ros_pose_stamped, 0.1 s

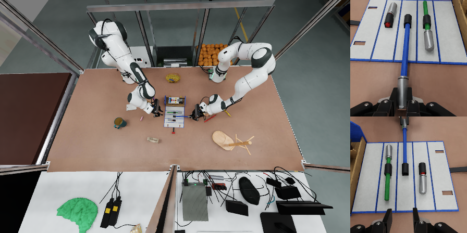R 484 -117 88, 3 57 -82, 100 -5 0, 34. L 501 179 24, -1 -64 -77, -100 2 0, 17. Camera 859 38 1039, -33 -2 -94, 0 100 -2
right_pose: {position: {x: 0.4844, y: -0.1173, z: 0.0880}, orientation: {x: -0.694, y: -0.656, z: -0.215, w: 0.206}}
right_gripper: {position: 0.0338}
left_pose: {position: {x: 0.5006, y: 0.1785, z: 0.0240}, orientation: {x: 0.658, y: -0.671, z: 0.239, w: 0.245}}
left_gripper: {position: 0.0170}

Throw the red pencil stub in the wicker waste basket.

right_pose: {position: {x: 0.4846, y: -0.1175, z: 0.0880}, orientation: {x: -0.693, y: -0.657, z: -0.215, w: 0.205}}
right_gripper: {position: 0.0339}
left_pose: {position: {x: 0.5016, y: 0.1718, z: 0.0232}, orientation: {x: 0.658, y: -0.671, z: 0.239, w: 0.245}}
left_gripper: {position: 0.0000}
